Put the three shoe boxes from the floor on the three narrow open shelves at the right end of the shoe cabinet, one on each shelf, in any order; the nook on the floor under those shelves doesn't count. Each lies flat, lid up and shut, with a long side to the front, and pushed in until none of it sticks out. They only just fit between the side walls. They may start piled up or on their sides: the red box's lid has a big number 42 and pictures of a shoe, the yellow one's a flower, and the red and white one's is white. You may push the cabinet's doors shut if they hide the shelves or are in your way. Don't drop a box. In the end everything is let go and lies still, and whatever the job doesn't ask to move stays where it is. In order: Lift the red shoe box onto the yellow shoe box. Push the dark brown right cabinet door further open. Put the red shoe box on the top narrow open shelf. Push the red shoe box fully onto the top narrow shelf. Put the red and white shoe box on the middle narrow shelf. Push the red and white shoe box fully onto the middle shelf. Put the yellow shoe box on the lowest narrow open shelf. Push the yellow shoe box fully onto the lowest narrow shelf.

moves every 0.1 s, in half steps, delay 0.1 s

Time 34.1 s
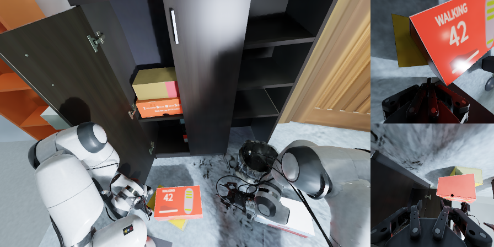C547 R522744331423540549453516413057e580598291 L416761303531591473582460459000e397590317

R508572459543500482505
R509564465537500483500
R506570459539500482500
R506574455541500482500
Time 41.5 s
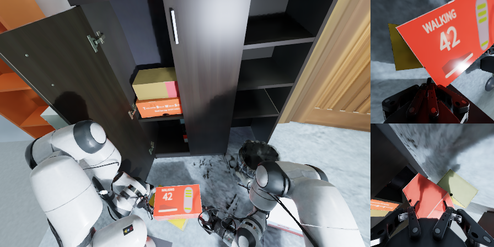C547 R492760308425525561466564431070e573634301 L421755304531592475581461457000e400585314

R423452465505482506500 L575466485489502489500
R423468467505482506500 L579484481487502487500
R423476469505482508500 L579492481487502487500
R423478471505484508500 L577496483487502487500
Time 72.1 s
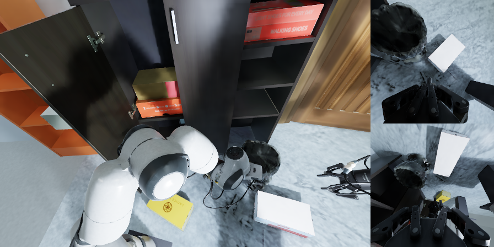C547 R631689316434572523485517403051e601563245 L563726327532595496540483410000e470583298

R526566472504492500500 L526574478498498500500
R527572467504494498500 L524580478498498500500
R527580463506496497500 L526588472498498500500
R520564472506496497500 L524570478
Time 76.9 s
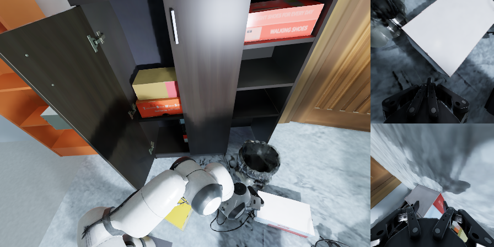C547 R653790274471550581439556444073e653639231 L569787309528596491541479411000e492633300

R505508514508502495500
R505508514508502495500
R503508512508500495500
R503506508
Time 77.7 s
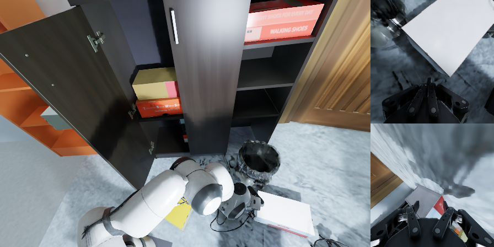C547 R653792276472548583440559446073e652642230 L569787309528596491541479411000e492633300

hold
R498496498
R498496498
R498496498
R498496498
R498496498
R498496498
R498496498
R498496498
R498496498
R498496498
R498496498
R498496498
R495498507 L506498499
R491498515 L512498499
R483500536498502500500 L528500497500502500500
R477502554 L544500496
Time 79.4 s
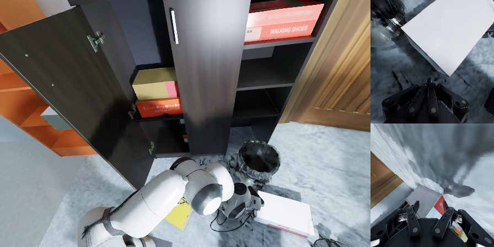C547 R653791277472547584440559447073e652642230 L569787308527596490541479411000e492632300

R473506557 L552502495
R471508553 L554506495
R469508537 L550510497
R468508527 L546514498
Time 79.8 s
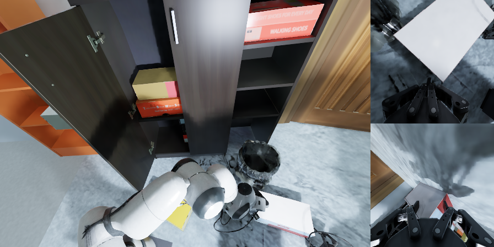C547 R649791285473546584439559448073e652642232 L575785306526596490540479411000e494632297

R457508516496494500500 L550508497501498492500
R447508509496490502500 L558504499501498488500
R428510509498484504500 L568496496501496484500
R409512510499480506500 L584488492500496480500
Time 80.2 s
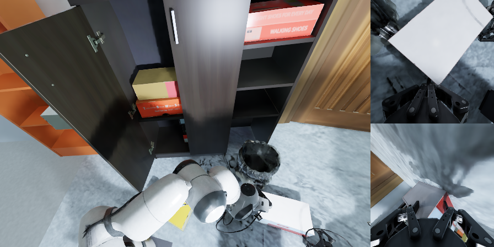C547 R647791287473547584439559448073e652641234 L577785305526596490540480410000e495632296

R407504511499480506500 L588480492500496480500
R404496509501480506500 L592472492500496478500
R404480509501480506500 L594456493500496478500
R404462509503480506500 L596440493500496478500
R404442509503480506500 L594418493500496478500
R402426509503480506500 L592398492500496478500
R398440509503480508500 L587406488500496480500
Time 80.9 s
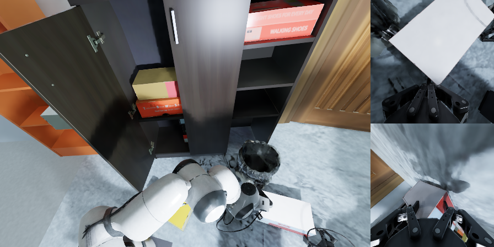C547 R648787287473547584439560448073e652637234 L578782306527596490539480410000e495631296

R394458510501480508500 L583422484498496480500
R392480510501480508500 L581440481498496480500
R390494510501480508500 L579456481498494480500
R392502510501480508500 L581462481496494480500
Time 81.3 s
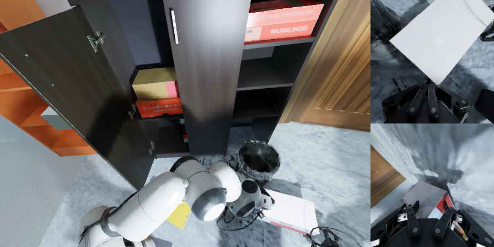C547 R649780287474547584439560448073e652631234 L578776307527596491539481410000e494625296

R395504512503480508500 L583464482498494480500
R399502511503480508500 L587462484498494480500
R399502513503480508500 L587462484498494480500
R401502513503480508500 L587462484498494480500
R399490513503478508500 L587450484498494480500
R399480515503478508500 L587438484498494480500
R399450517503476508500 L585408482500492478500
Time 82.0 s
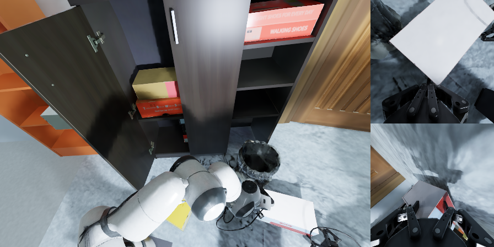C547 R648780286473547584439559448073e652629234 L578776307527596491539480410000e494624296

R397422519503474508500 L583382482500490478500
R396390524503472508500 L579350481502488478500
R394408522501472508500 L579368481500490478500
R391394520501470510500 L574356477502490478500
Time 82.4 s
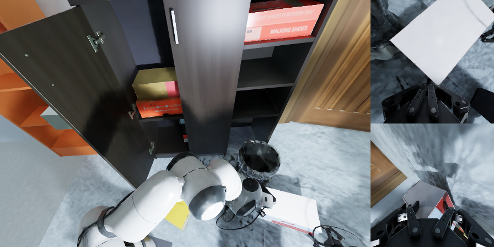C547 R649771287474546585440561448074e651622234 L578766307528596492540481411000e493616295

R389386518499470510500 L570350476502488478500
R389414514499470512500 L572378475502490480500
R389402514499470512500 L574366475502490480500
R391392514499470512500 L574354475504490480500
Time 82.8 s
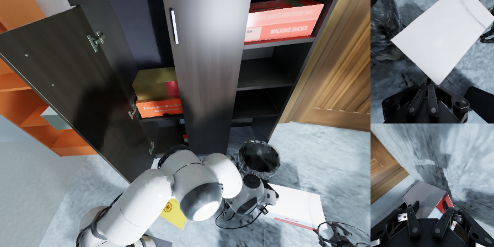C547 R648755289471547584442561446074e646606235 L577750307529595494544481412000e489602292

R391416512499472512500 L576380477502492480500
R391402514499470512500 L574366477502492480500
R391390514499470512500 L572354477504492480500
R393416512499470512500 L577378481502492480500
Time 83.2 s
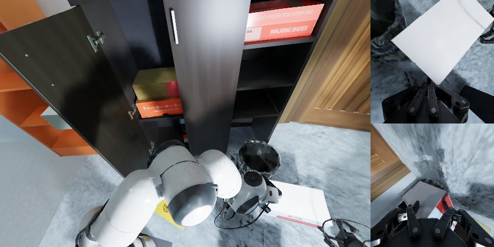C547 R648743291470547583444562445074e641596235 L576738306531595496546482413000e485592288

R395402512499470512500 L576364479504492480500
R395392514497470512500 L575352481504492480500
R397418511497472512500 L579378483504494480500
R397406515497472510500 L577364483504494480500
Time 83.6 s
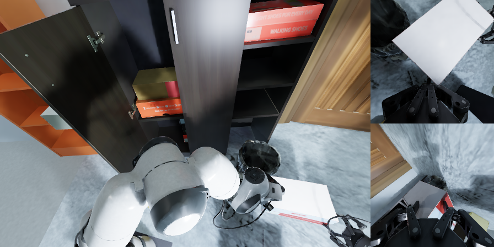C547 R647729292467546582445561443074e634584234 L575725306532595498548482414000e479582283

R395394520499472510500 L575352487506494479500
R397418515499472512500 L577378489506494479500
R397406519497472510500 L576362491506496479500
R398398523497472510500 L574352495508496477500
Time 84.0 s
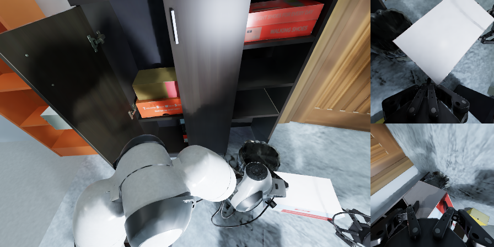C547 R646716294465546581447562442074e624574233 L574711306532595501550484415000e473573278

R399422519497474510500 L576378495508498477500
R398410523497474510500 L574364499510498477500
R396400530497474508500 L571356504512500477500
R400424525497476510500 L574380501510500477500
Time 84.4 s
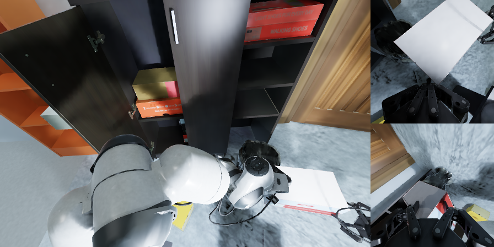C547 R644703297464547581448561441074e613566232 L572698308534594505552485416000e465567273

R398410531497476508500 L571366508514502477500
R395402538495476509500 L568358514518502476500
R394388548495476509500 L564344522520504476500
R399414539495476507500 L567370512516504478500
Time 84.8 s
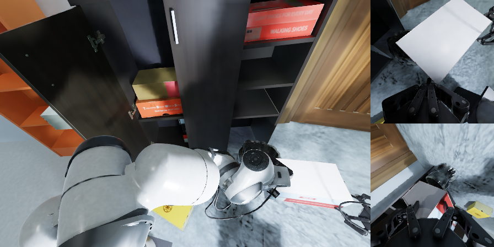C547 R643689302463546581448561441074e601560229 L570684312536593510553489416000e457562269

R396410544495476507500 L564366516518506476500
R396406548495478507500 L562362520522508476500
R393398558495478507500 L559352533526510474500
R392386568494480505500 L556342539528510473500
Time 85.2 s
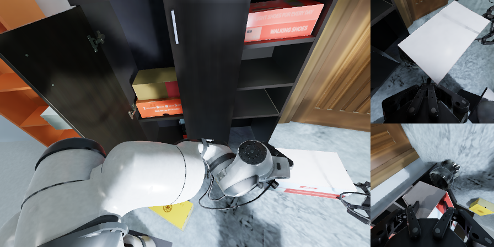C547 R640675308463547580449561440074e588555226 L567671318539590518552494415000e448558265

R396416554494480505500 L562370522520510476500
R397416558494482505500 L559370527522510476500
R397414564494484503500 L559368533526512476500
R395402578494484503500 L558356545530514475500
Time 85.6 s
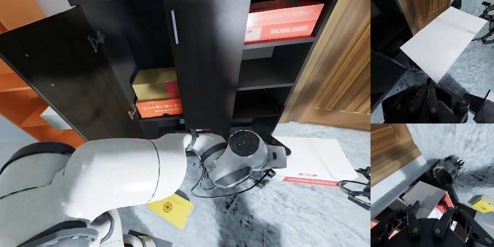C547 R636661315463548579449561439074e575554222 L564657325543587525551499414000e439555262

R394390588496486502500 L555344553532514473500
R402416571496484502500 L563370532526514476500
R404410573496484502500 L563368530528516475500
R405404579496486502500 L565366532530518475500
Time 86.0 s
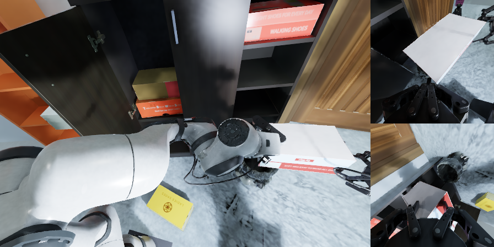C547 R632648323465550579449561439074e565554218 L560643334547582534551507414000e433554260

R402388593498486502500 L562354543534520475500
R407408581498484502500 L569378528528518477500
R405400583498484502500 L565372532528518477500
R405392585498486504500 L567366534532520477500
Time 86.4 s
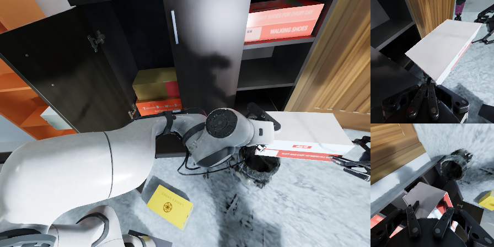C547 R629636331467552579449561439074e559555216 L556631342551576541550513414000e427554258

R412412574498486504500 L572386524528520479500
R407398581498486504500 L569378530530518479500
R404390589498486504500 L568372536530518479500
R409408577498486504500 L573390526526518482500
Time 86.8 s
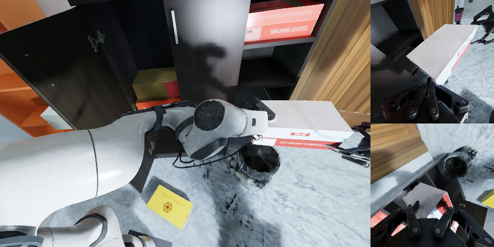C547 R626626338469552579448561440074e555555215 L554620349555569547549519415000e424553256

R405398583498486502500 L567382532528518481500
R406400593498486502500 L568384542529518483500
R411418578498486504500 L573402528525518484500
R408416589498486504500 L572402538523516486500
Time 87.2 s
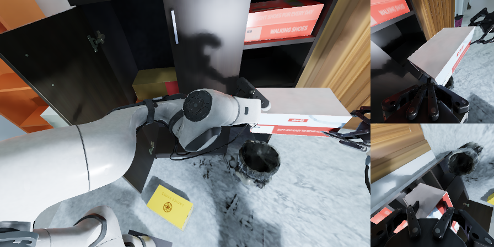C547 R623615346471552580448562441073e554556215 L551609358559562552548525416000e422553256

R412428594496484504500 L578414539519516486500
R417436600496484504500 L582420543517516486500
R423444599496484504500 L586430542517516486500
R430458587496484504500 L595442528515514489500
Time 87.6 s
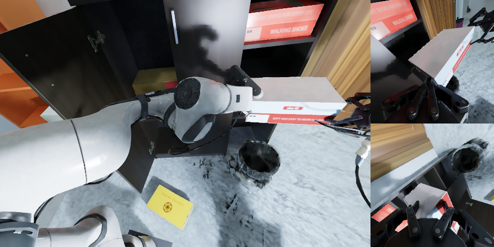C547 R620608354472553580448562441073e554555216 L548602366560559554547528417000e422554258

R435468580497482506500 L599454523513514489500
R437472576499482506500 L602458519511512491500
R436472574499482506500 L600458517511512491500
R434470570498484504500 L598458515511512491500
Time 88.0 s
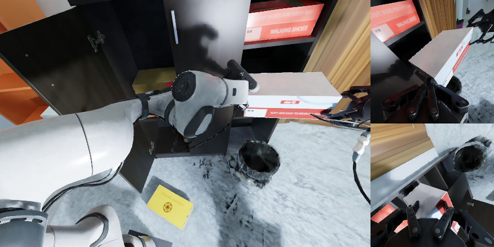C547 R620607359472553580448561441073e557555218 L547601371561557554547529417000e423554260

R432470568498484504500 L596458513511512491500
R432470564498484504500 L595460509511512491500
R430470565498484504500 L595460509511512491500
R430470565498484504500 L595460507511510493500
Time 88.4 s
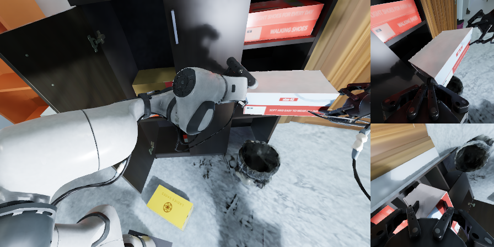C547 R620607363472553580448561441073e560554220 L548600375561557554547529416000e425554262

R431470558499484506500 L595460503513510493500
R430470553499482506500 L594460497511510493500
R430470549499482506500 L594460493511510493500
R428470545499482506500 L594462491511512493500
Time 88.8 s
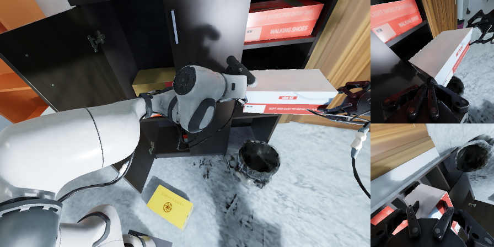C547 R620607365472553580448561441073e561554221 L548600377561557554547529417000e426554263

R428470545499482506500 L591462490511512493500
R428472543499482506500 L591462490511512493500
R428472543499482506500 L591462490511510491500
R428472543499482506500 L591462490511510491500
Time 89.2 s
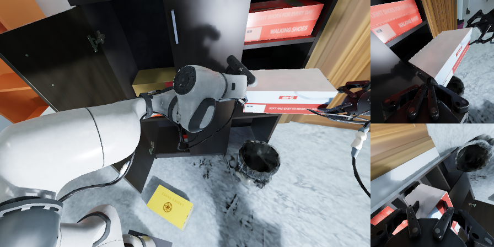C547 R620607365472553580448561441073e561554222 L548600377561557554547529417000e427554263

R428474551501484506500 L594464497511510491500
R431476558501484506500 L595466505511510493500
R433480578503484508500 L599468523511510493500
R436482596505484508500 L602468539511510493500
R436480612505482508500 L603468553509508493500
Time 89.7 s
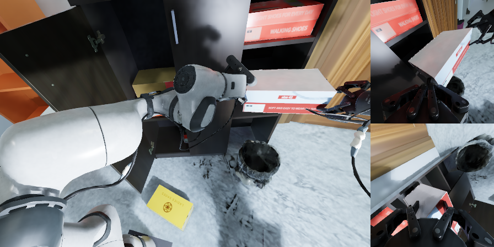C547 R620607367473553580447561441073e563554223 L548601379562557554547529416000e428554264

R437478622507482509500 L602470561510508495500
R435474626505480508500 L600472561510508495500
R433472629505480508500 L600474559510508497500
R429470621505478508500 L593476548510506497500
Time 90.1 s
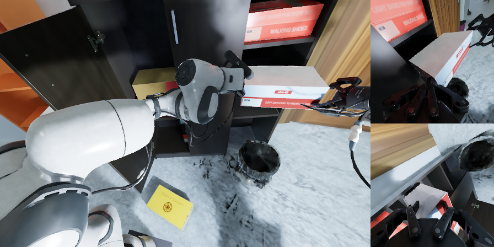C547 R621609377472552580447561441073e570554229 L549601389562556555548529417000e434555268

R424472611503476508500 L588476538510504497500
R421472600503474506500 L584478520508502497500
R418472590503472506500 L581478509508498495500
R421472585503472506500 L584476500508496495500
